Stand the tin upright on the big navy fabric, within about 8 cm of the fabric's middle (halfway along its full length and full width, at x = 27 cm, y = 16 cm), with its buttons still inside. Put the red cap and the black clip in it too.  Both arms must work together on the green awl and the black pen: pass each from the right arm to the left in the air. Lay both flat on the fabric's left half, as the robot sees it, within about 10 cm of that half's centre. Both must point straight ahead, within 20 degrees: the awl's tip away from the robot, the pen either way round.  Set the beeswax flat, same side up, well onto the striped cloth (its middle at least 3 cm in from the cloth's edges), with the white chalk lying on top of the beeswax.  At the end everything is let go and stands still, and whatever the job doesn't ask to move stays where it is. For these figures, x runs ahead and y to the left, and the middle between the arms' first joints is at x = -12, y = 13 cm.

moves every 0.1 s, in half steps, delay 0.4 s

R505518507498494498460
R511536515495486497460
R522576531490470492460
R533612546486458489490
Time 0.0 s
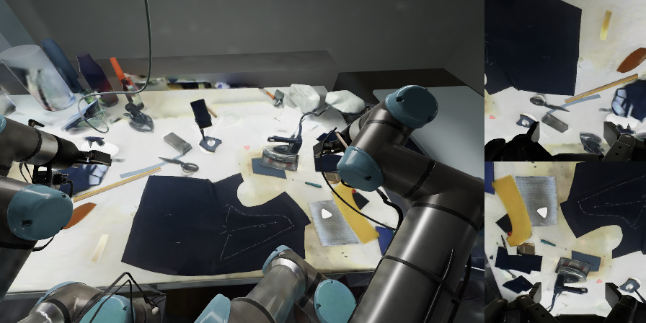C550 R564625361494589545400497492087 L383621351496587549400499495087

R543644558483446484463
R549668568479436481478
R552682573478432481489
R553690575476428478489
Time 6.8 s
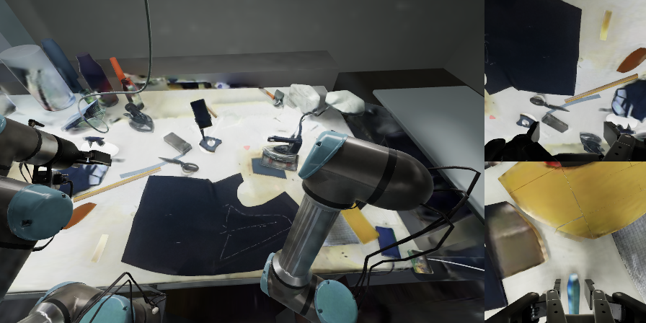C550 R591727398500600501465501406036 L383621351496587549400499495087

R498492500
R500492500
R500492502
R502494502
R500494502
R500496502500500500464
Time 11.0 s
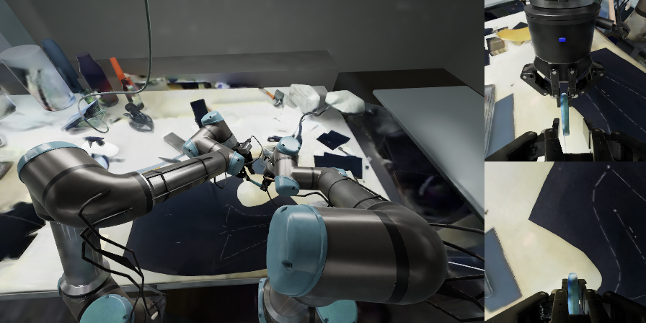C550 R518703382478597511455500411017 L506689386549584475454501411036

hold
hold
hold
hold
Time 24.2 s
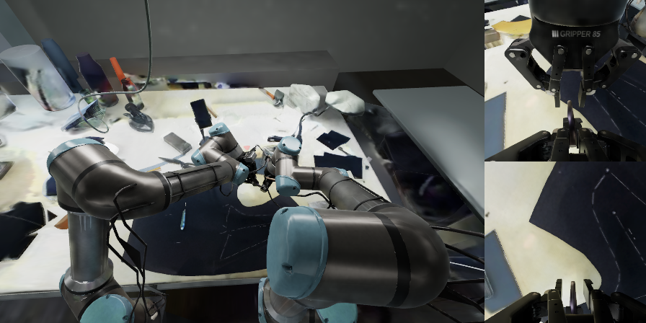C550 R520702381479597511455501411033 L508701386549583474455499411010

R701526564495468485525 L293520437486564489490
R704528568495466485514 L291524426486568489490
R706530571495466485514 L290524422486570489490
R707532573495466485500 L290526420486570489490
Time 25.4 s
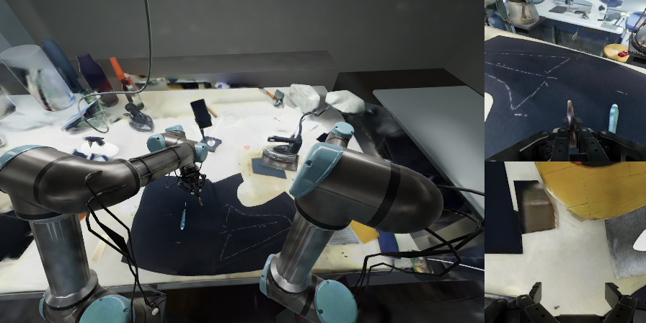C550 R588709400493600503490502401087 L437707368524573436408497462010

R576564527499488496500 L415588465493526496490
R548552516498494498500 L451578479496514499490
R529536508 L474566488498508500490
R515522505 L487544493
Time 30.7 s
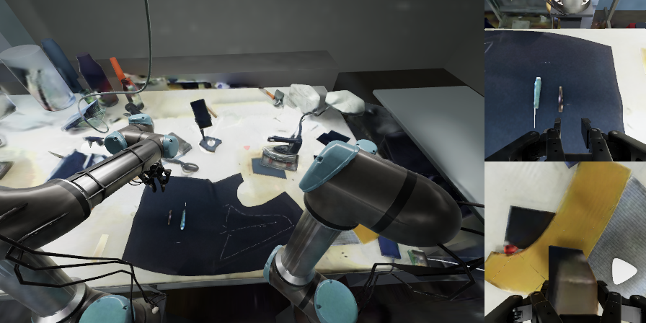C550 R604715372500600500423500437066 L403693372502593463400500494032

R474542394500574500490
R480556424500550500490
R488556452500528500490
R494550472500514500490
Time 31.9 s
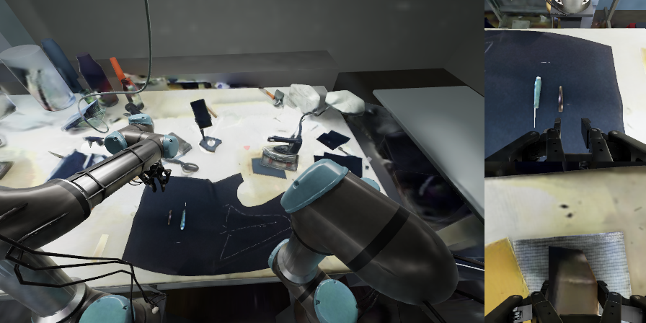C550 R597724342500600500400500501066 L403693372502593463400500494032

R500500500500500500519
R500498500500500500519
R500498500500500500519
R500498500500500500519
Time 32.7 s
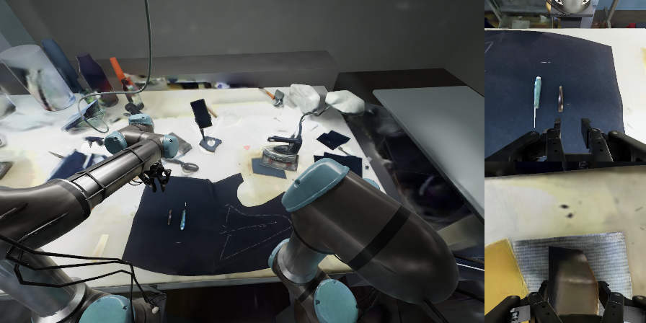C550 R597725342500600500400500501084 L403693372502593463400500494032

R476452581500522500471
R470472600500530500490
R472498592500526500485
R475518580500520500500
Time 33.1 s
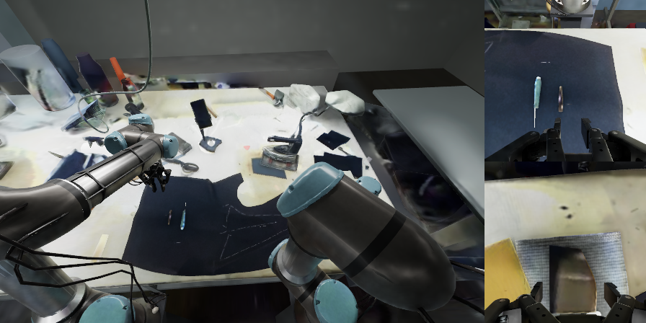C550 R597721344500600500400500503085 L403693372502593463400500494032

R482520555500512500500
R490516535500506500500
R494510519
R498506510
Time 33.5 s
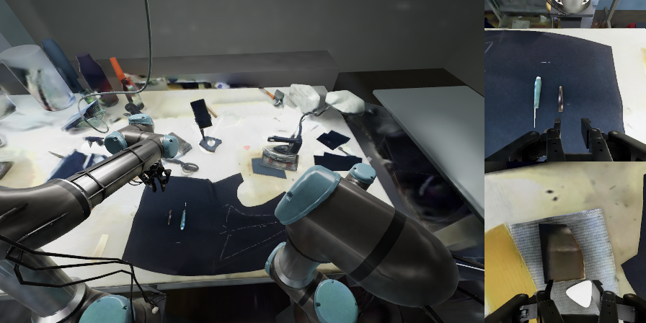C550 R593718355500600500401500514056 L403693372502593463400500494032

R499504506
hold
hold
hold
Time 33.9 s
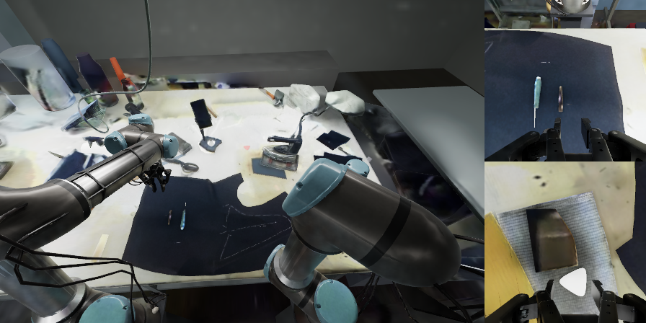C550 R592719359500600500401500516055 L403693372502593463400500494032

hold
hold
hold
R500518498500506500500
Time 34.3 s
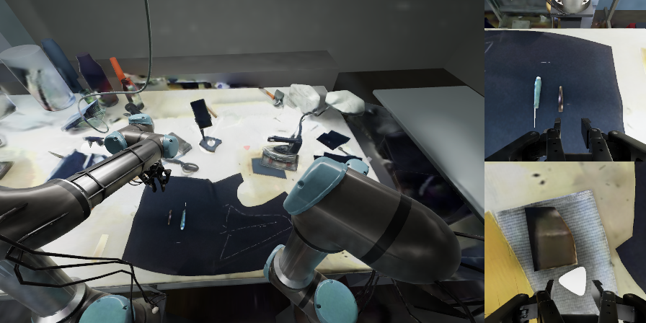C550 R592720359500600500401500516055 L403693372502593463400500494032

R500536498500512500500
R501544496500512500500
R501548496500510500500
R501536496
R500524498
R498514498
R498508498
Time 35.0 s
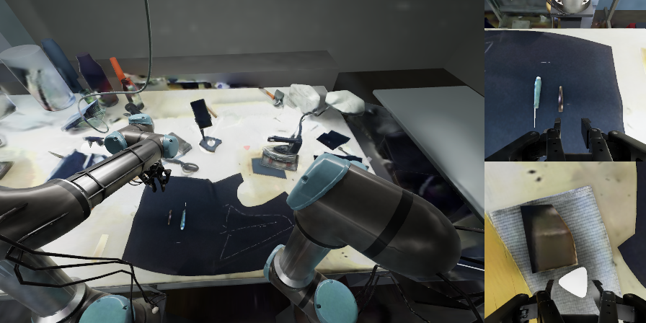C550 R592723359500600500402500519055 L403693372502593463400500494032

R498504498500500500460
R498502498500500500460
R498500498500500500460
hold
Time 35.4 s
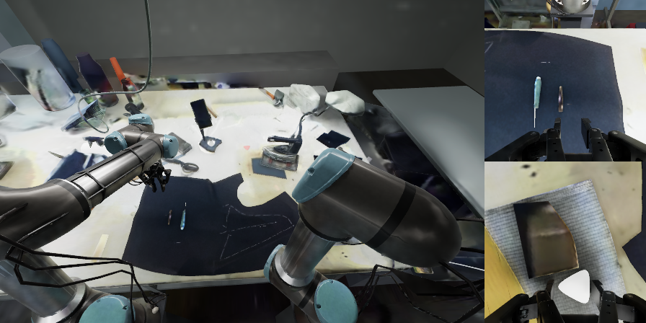C550 R592726359500600500402500521055 L403693372502593463400500494032

R500500498500500500460
R500500498500500500460
R500480498500500500460
R500462498
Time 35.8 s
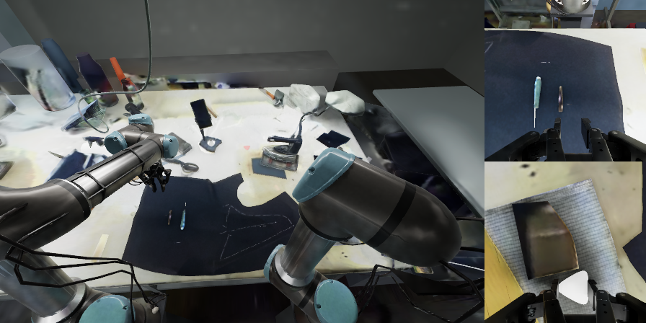C550 R592727359500600500402500521043 L403693372502593463400500494032

R510434473
R521412451
R533428415
R543452386
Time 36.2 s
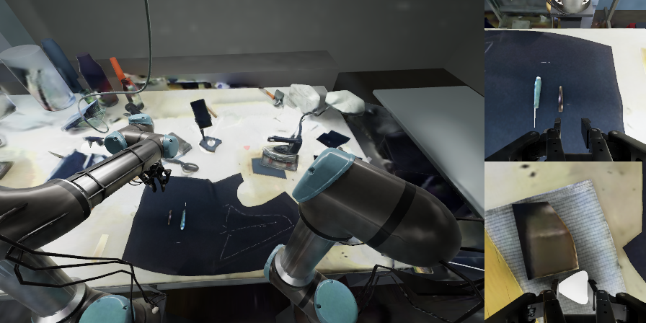C550 R592726359500600500402500521043 L403693372502593463400500494032

R538490391
R532518411
R519530441
R511532466
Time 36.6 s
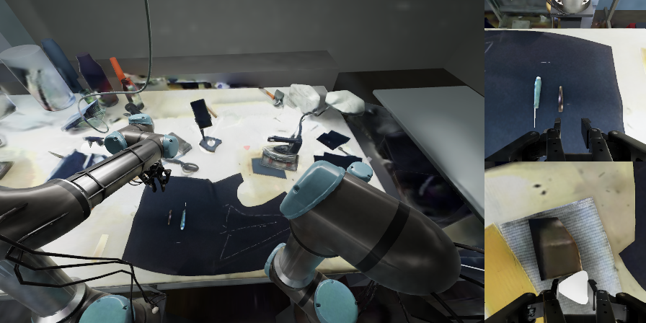C550 R595717352500600500402500521043 L403693372502593463400500494032

R506524483
R504516491
R501508496
R500504498
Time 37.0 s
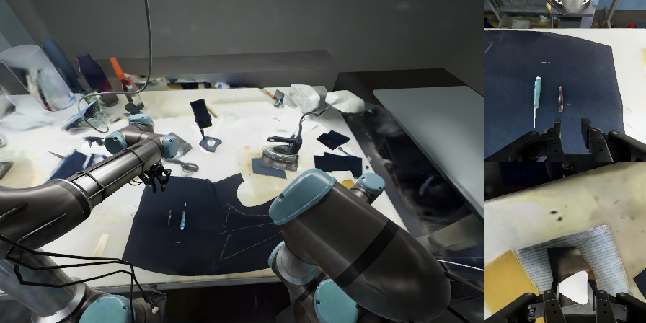C550 R599719342500600500402500521043 L403693372502593463400500494032

hold
hold
hold
hold
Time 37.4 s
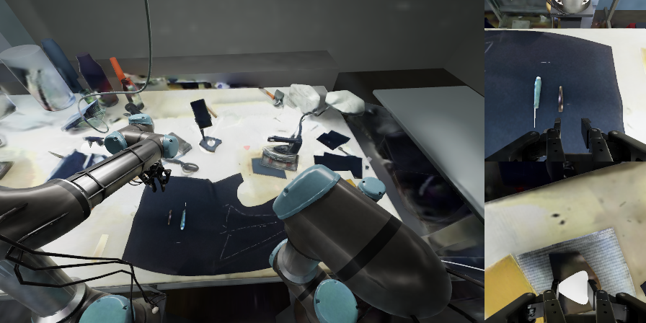C550 R599721341500600500402500521043 L403693372502593463400500494032

R500500500500500500519
R500498500500500500519
R500498500500500500519
R500498500500500500519
R503478503500500500515
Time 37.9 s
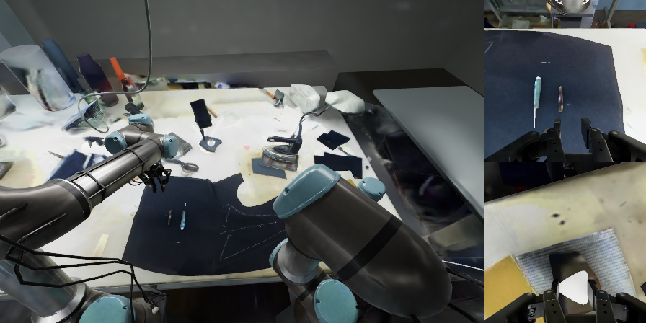C550 R599721341500600501402500521043 L403693372502593463400500494032

R507458508
R532448544500506500466
R555446579500512500466
R581458618500520500466
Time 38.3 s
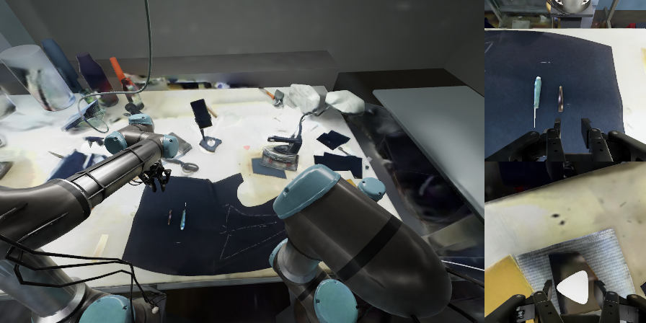C550 R599721340500600500402500521061 L403693372502593463400500494032

R601472647500524500490
R614484664500528500481
R620490673500530500500
R621496678500530502500
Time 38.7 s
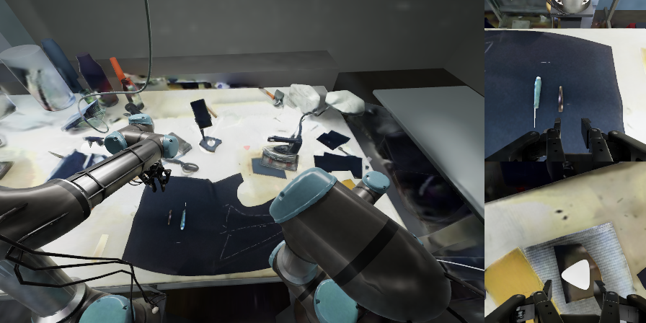C550 R603715346500600501403500524047 L403693372502593463400500494032

R621500678500530502500
R608514656500528502500
R591524636500524500500
R568542601500518500500
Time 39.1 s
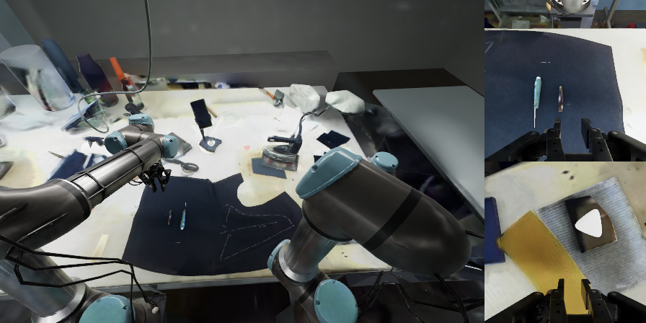C550 R615712363500600501406500534027 L403693372502593463400500494032

R548554572500510500500
R530546543498506500500
R517534526
R509520514
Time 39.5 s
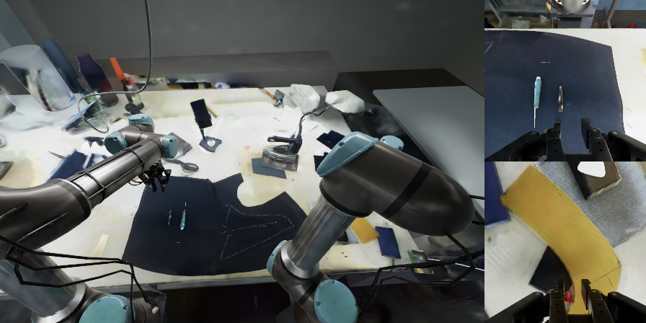C550 R629713382500600500411500545027 L403693372502593463400500494032

R505510507
R503506505
hold
hold
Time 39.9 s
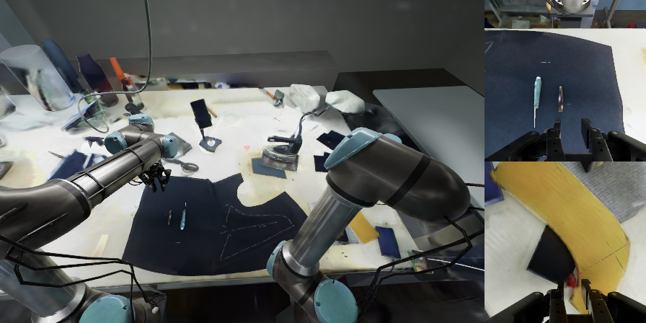C550 R633719389500600500412500548027 L403693372502593463400500494032

hold
hold
hold
R498514498
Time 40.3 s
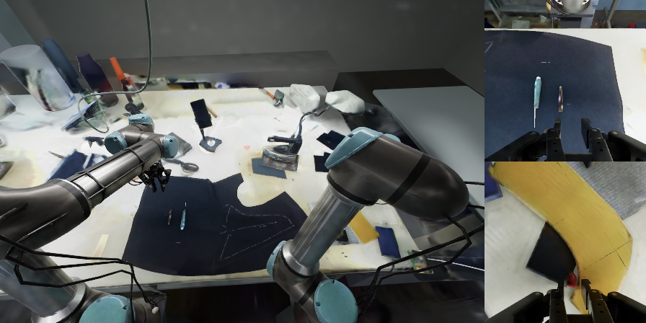C550 R633720390500600500412500548027 L403693372502593463400500494032

R500530498
R500538498
R498542498
R498532498
R498522498
R498512498
R500508498
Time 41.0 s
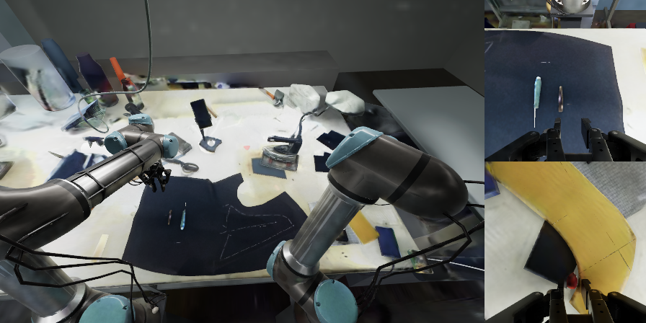C550 R634722390500600500412500548027 L403693372502593463400500494032

R500504498502500500472
R500500498502500500472
R500498498502500500472
hold
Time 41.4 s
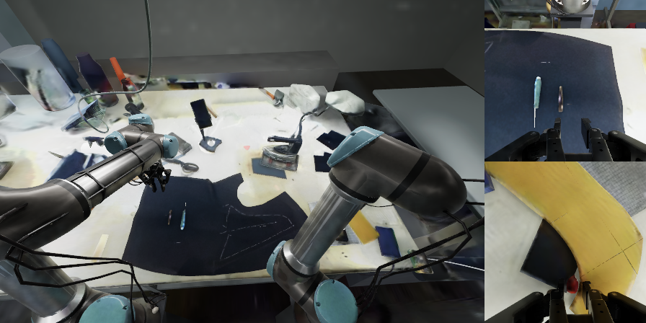C550 R633725390500600500412500548027 L403693372502593463400500494032

R498498498500500500485
R498498500500500500485
R500498500498500500485
hold
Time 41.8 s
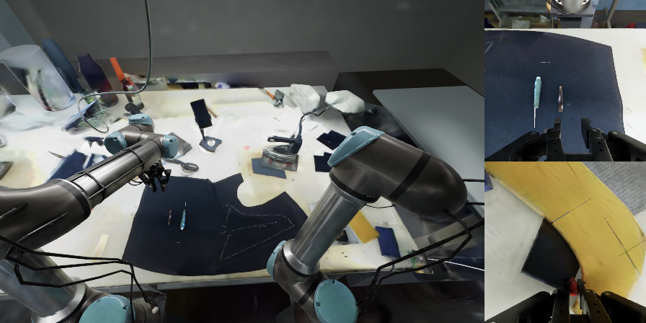C550 R634726390500600501412500548014 L403693372502593463400500494032

hold
R500476500
R500456498
R513430468
R528408436500498500490
R550424390502496500490
R563446350500494500490
